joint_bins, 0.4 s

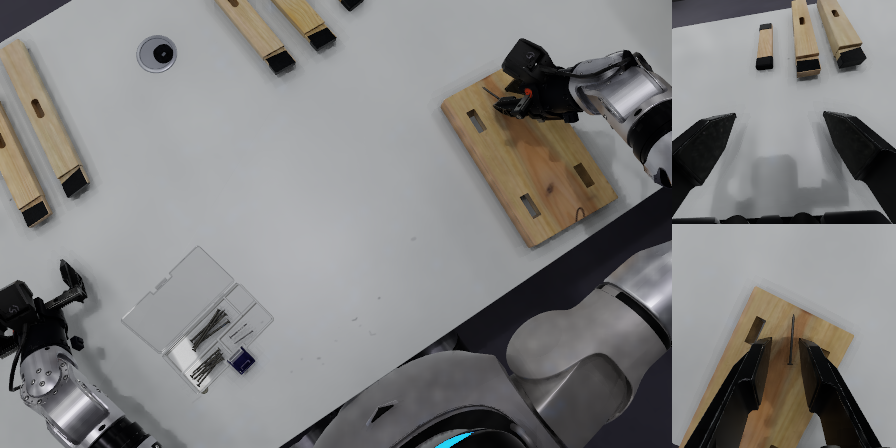R joints -29 -95 64 19 76 20 32, 254 -365 58, 46 15 -87, 31 -95 0, 26. L joints -25 27 7 28 -5 30 -20, 415 278 32, 84 -1 -53, -8 -99 -10, 85. Camera 142 -9 773, 14 -10 -98, -58 -81 0

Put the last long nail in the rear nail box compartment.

128 129 129 133 128 127 133 79 128 128 128 128 128 128 128 255
